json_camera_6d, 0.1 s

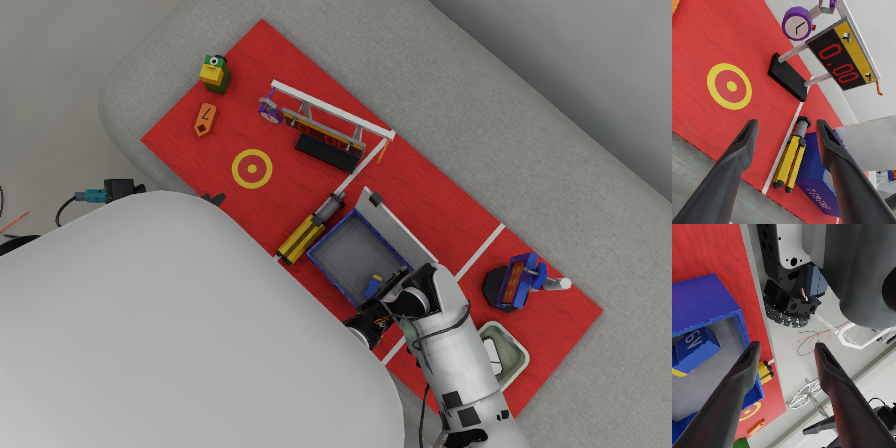R 26 127 680, -52 35 78, -62 47 -62, 38. L -171 -33 680, 61 -63 49, 65 3 -76, 41. Camera 795, 0 -15 -99
{"right": {"position": [0.026, 0.127, 0.680], "rotation": [0.588, 0.808, 0.021, -0.623, 0.470, -0.625], "gripper": 0.038}, "left": {"position": [-0.171, -0.033, 0.680], "rotation": [-0.460, -0.779, -0.426, 0.649, 0.032, -0.760], "gripper": 0.041}}

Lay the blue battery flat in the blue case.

{"right": {"position": [0.029, 0.110, 0.685], "rotation": [0.744, 0.666, -0.057, -0.610, 0.642, -0.466], "gripper": 0.039}, "left": {"position": [-0.171, -0.033, 0.680], "rotation": [-0.460, -0.779, -0.427, 0.650, 0.033, -0.760], "gripper": 0.041}}
